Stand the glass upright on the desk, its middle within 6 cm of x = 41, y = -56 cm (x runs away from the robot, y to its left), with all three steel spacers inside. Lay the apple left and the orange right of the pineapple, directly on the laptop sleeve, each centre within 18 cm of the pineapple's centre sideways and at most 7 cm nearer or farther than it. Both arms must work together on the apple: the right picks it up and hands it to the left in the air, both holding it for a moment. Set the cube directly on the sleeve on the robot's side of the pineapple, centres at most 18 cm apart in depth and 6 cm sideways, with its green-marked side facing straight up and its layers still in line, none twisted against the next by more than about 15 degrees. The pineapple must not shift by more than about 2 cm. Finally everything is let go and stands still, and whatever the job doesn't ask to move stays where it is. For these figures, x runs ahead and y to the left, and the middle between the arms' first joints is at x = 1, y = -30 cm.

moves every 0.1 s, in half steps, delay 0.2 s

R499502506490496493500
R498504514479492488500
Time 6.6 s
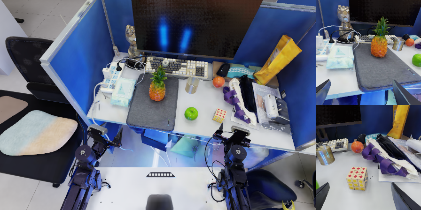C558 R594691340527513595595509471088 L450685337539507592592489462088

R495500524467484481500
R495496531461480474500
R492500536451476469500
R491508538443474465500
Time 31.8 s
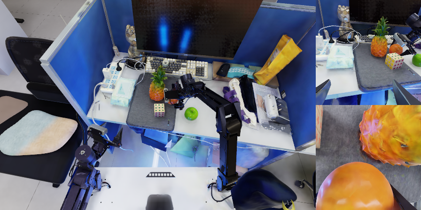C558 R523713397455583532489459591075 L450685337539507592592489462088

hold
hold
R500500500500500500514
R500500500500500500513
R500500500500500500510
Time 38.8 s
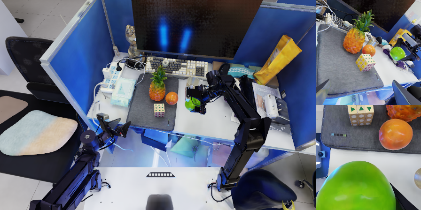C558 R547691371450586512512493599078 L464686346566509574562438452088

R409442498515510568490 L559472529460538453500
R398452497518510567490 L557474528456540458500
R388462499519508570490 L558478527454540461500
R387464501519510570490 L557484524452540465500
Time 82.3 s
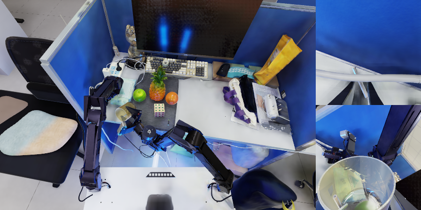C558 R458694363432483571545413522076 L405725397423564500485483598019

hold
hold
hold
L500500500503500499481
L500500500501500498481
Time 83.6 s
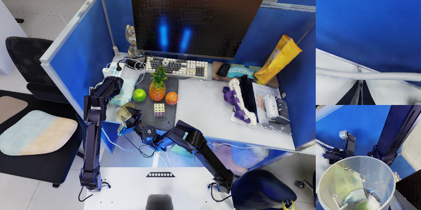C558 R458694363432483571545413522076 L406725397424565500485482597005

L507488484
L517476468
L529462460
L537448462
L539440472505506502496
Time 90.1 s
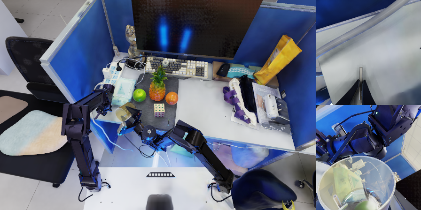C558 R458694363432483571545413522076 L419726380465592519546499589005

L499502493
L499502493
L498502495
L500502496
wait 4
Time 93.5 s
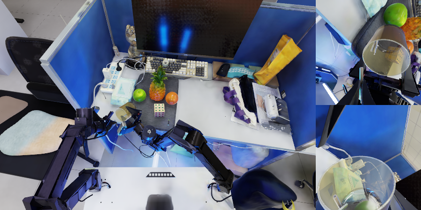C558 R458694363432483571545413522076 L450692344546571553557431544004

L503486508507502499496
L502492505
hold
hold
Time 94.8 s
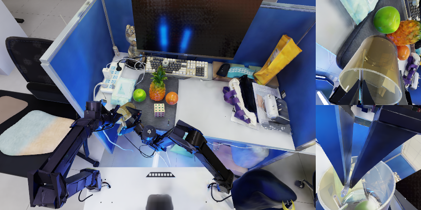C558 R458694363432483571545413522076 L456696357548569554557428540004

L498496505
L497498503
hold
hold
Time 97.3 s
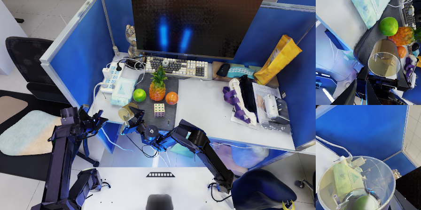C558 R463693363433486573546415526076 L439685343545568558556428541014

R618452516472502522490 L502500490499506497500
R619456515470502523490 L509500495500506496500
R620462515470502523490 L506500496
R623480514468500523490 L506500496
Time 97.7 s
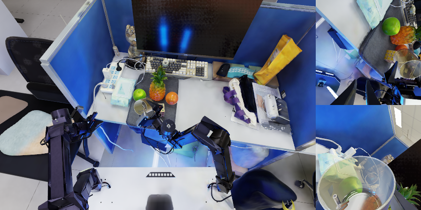C558 R486683367438489577558426536076 L435685341546569557557429541014

R625492515467500524490 L505500498
R623508514467500524490 L504500500
R623518514465500524490 L503500499
R621532514465500524490
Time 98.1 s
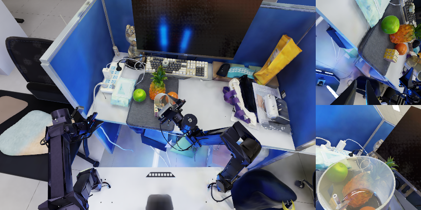C558 R511678370442494581569444545076 L436685340547568556557428540014

R618540512467500524490
R613554512468500523490
R611558511470498523490
R609560512470498523490
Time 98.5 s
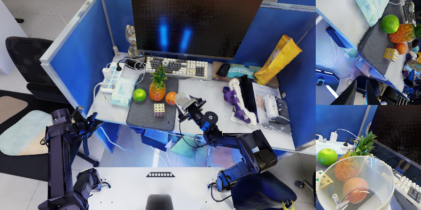C558 R537683374445502584578465552076 L436685340548568556557428540014

R607560511471498524490
R595556508475498521490
R584550508478498519490
R555548505485496513490
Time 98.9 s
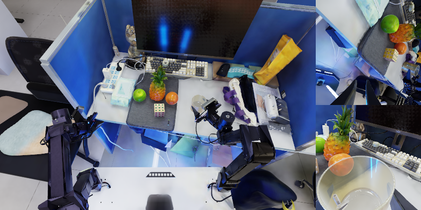C558 R560695377447511584583487554076 L436685340548568556557428540014

R530550501489496510490
R510550498493496506490
R502546496
R499538497
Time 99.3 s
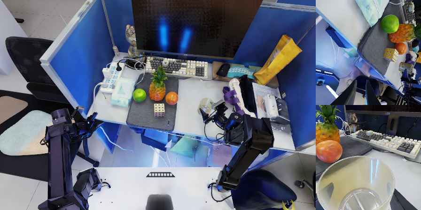C558 R570705378446515583584499554076 L436685340548568556557428540014

R499530497
R499514497
R497506497
R497504497
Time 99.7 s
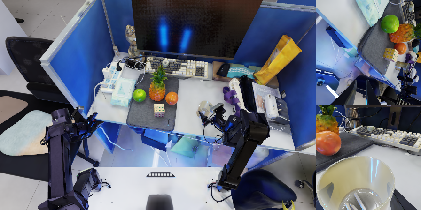C558 R571711379446515583584499555076 L436685340548568556557428540014

R498506495
R498506495
R498506495
R497506497
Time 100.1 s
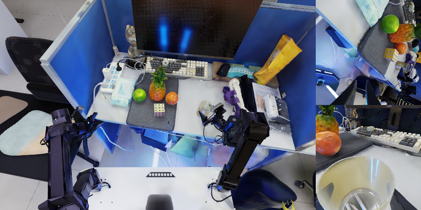C558 R571711379446514583583499555076 L436685340548568556557428540014

R499504497
hold
hold
hold
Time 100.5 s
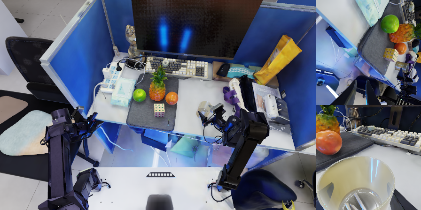C558 R570711378445514582583500556076 L436685340548568556557428540014

hold
R500502500500500500514
R500502500500500500512
R500500500500500500510
R500506500
R503506499
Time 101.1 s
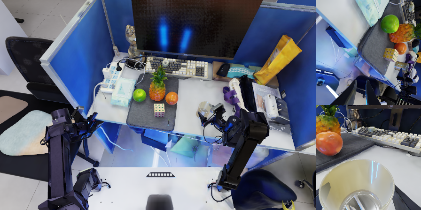C558 R570711378445513582583499556086 L436685340548568556557428540014

R500506500
R500504500
R512494483
R523484469
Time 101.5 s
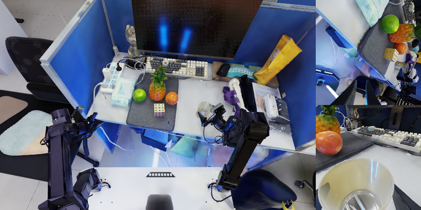C558 R570711378445514582583499556087 L436685340548568556557428540014

R527464460495500496500
R524454456489498491500
R523446454476498485500
R522446453465498480500
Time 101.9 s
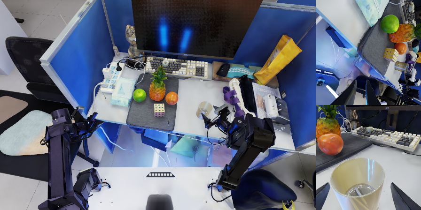C558 R575705373446516583584499555087 L436685340548568556557428540014

R515458456464498482500
R510476458466498487500
R505496474478498494500
R503504488490500498500
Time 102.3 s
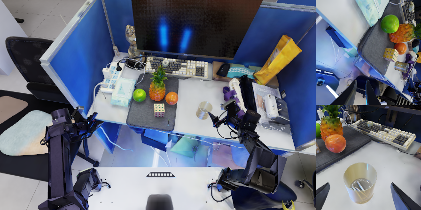C558 R579693366449535579583498555087 L436685340548568556557428540014

R500506496
hold
hold
hold
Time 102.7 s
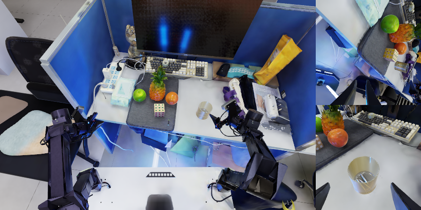C558 R580693363449541576583501555087 L436685340548568556557428540014

hold
hold
hold
hold
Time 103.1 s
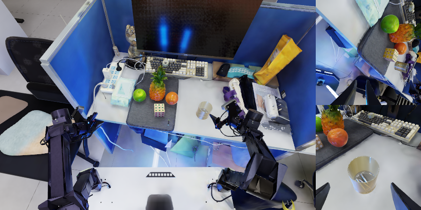C558 R580693363449541576583500555087 L436685340548568556557428540014

hold
hold
hold
hold
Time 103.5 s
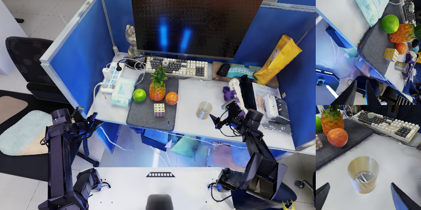C558 R580693363450541576583500555087 L436685340548568556557428540014

hold
hold
hold
hold
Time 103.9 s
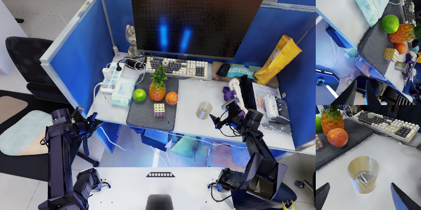C558 R580693363450541576583500555087 L436685340548568556557428540014

done
